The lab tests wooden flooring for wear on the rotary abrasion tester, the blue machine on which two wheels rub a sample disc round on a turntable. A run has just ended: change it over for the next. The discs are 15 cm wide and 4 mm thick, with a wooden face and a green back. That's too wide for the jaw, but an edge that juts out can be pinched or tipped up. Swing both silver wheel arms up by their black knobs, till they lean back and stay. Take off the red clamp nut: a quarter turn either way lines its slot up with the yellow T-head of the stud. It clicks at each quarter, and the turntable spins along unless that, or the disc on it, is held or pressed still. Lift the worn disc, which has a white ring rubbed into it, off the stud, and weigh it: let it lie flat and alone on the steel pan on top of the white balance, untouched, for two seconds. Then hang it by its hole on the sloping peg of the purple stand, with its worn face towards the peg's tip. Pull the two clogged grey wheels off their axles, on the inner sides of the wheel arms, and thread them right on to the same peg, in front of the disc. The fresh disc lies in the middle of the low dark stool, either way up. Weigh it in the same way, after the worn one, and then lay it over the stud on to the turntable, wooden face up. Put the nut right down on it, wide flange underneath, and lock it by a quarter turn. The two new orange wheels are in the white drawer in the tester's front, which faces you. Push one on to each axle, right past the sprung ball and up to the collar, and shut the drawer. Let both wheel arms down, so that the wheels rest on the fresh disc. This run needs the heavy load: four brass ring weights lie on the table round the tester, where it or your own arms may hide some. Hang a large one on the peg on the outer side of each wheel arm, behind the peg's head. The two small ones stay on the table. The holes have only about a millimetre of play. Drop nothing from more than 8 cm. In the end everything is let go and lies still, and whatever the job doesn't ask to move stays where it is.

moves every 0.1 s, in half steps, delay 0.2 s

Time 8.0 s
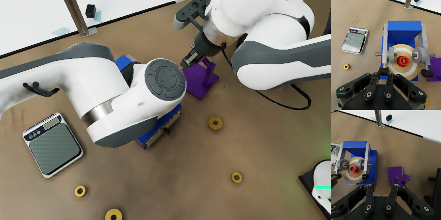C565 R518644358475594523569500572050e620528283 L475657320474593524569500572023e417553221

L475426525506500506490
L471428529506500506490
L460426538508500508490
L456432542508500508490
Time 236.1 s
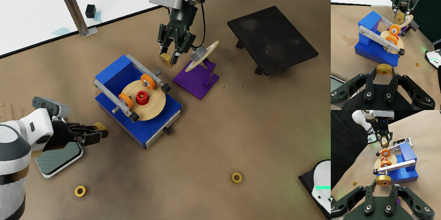C565 R500652365468567433435537567052e591561326 L453664310561572533577456453053e397538206

R494536494487500511490 L503492522512504495490
R490510494492500510490 L505492516510504494490
R492490494496500506490 L511490517510504494490
R494488494 L509490516510504494490
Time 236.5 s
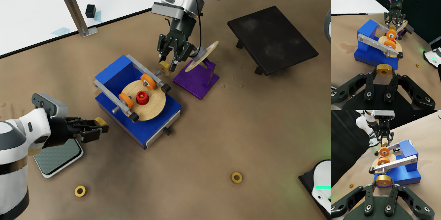C565 R499661364464559428433538564052e590567330 L454662314565566537573458446053e396539208

R496486496 L511492515510504496490
R496486496 L511492513510504496490
R498486496 L509492514510502496490
R498486496 L509492514508502494490
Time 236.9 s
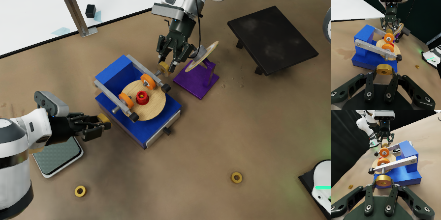C565 R499661363463557427433538564052e590567331 L456661317568562539570460440053e395540210

R498490496 L509492514508504494490
R498496498 L506494508504502496490
L502496504
L502494500
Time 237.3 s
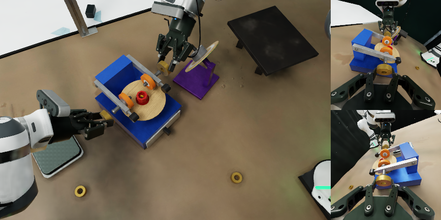C565 R498659363463557427433538564052e590567331 L457660319571557541567462437053e395541211

L502494500
L500494502
L500494502
hold
hold
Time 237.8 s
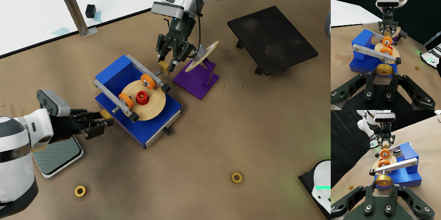C565 R498659363462557427433538564052e590567331 L458660319571557541567462437053e394541212

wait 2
R496500498 L502500502
R490498494 L506498504
R490498494 L506498506
R490500494 L506500506
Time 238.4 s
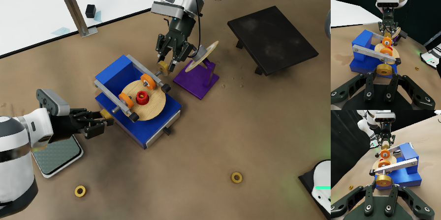C565 R498659362463557427432538563052e590567330 L458659320571557541567462437053e394541211

R492502494 L506502506
R492502492 L508502506
R490502490 L510502508
R488502489 L510502510
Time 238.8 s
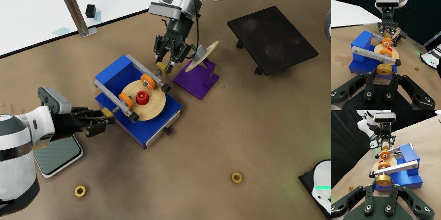C565 R496659361463556426432538563052e590567330 L459659321571557541567462437053e395542212

R490500492 L510502510
R490500492 L510502510
R490498492 L510502510
R490498490 L510502510
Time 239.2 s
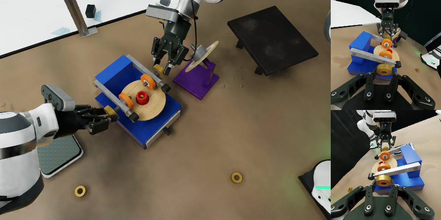C565 R494659359463557426432538563052e589567329 L461659322571557541567462437053e395543213

R488500489 L510502510
R488500489 L510502510
R490500492 L510502510
R496500496 L510502510
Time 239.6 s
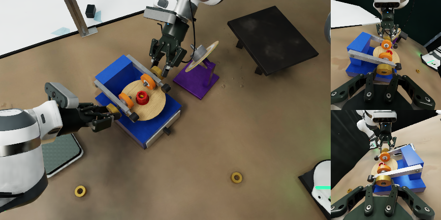C565 R492659357463556426432538563052e589566329 L462659324571557541567462437053e395544215

L510502510
L510502510
L506502504
hold
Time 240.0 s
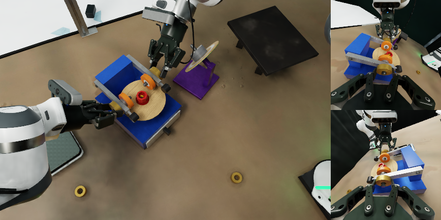C565 R492659356463557426432538563052e588566328 L464659326571557541567462437053e396545216

hold
hold
hold
hold
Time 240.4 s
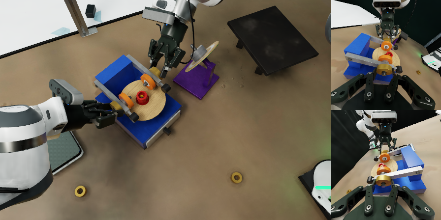C565 R492659356463557427433538564052e588566328 L464659326571557541567462437053e396545216

R500502498 L502502502
R500504498 L502504502
R500504498500500500516 L502504502502500500516
R498504500500500500516 L502502502502500500516
R498502500500500500516 L502500502500500500516
R500504502500498500510 L500502500500500500510
R504504504 L494508498
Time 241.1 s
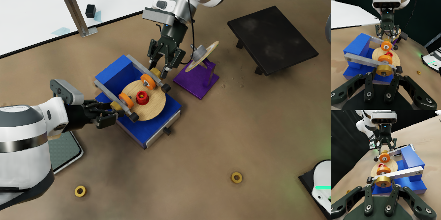C565 R491659356462556427433538564062e588566328 L465659327571557542567462436062e396545217

R504504504 L496504498
R504504502
hold
hold
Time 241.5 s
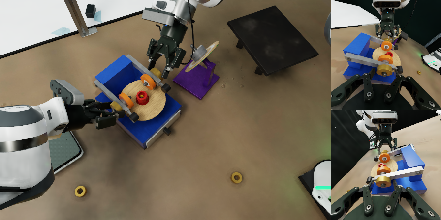C565 R491659356463556426432538563068e588566328 L465660327571557541567462437068e396545217

hold
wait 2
R513478525 L477480487
R526458549 L451460472
R531440561 L442440463
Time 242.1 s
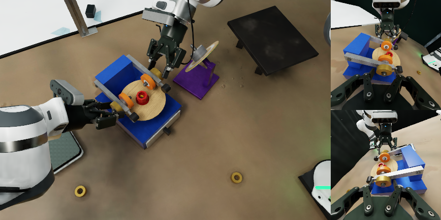C565 R492659357463557426432537563068e589566329 L464659326571557542567462437068e396544215

R528442551 L450440466
R520446543 L457444470
R522442545 L453444470
R515464529 L471468481
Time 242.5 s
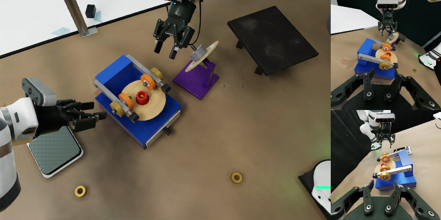C565 R498647368463556426432537563068e592567332 L453647320571556542568463436068e395537204

R504492508 L492492494
R492512494 L506510502
R494506498 L502504504
R502496502
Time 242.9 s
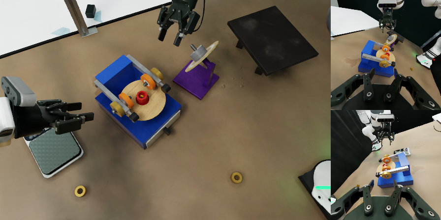C565 R500641373463556426432538563068e594568334 L449642317571556541567462436068e395533196

hold
hold
hold
hold
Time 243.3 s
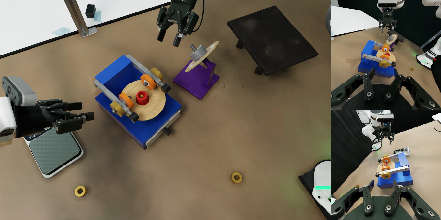C565 R500641373463556426432538563068e593568334 L449642317571557542567462436068e395533197

hold
hold
hold
hold
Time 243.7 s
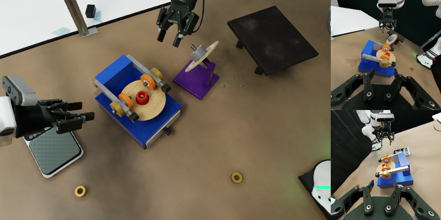C565 R500641373463556426432538563068e593568334 L449642317571557542567462436068e395533197

hold
hold
hold
hold
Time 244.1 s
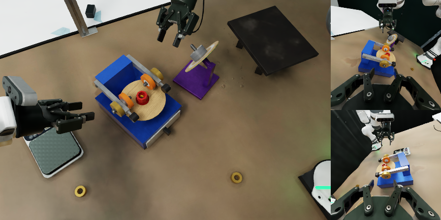C565 R500641373463556426432538563068e593568333 L449642317571557542567462436068e395533197

hold
hold
hold
hold
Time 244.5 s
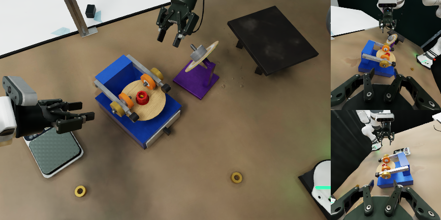C565 R500641373463556426432538563068e593568333 L449642317571557542567462436068e395533197

done
